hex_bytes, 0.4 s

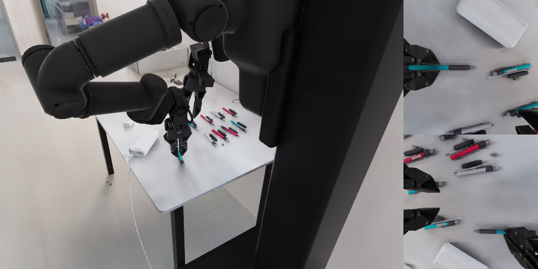R -46 528 976, -14 99 -5, -94 -15 -31, 29. L -74 584 799, -2 96 29, 95 -8 31, 11. Camera 617, 1 54 84, 100 -1 0

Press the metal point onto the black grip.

800800800800800800B7E7DD7F08948C77F2839FFF
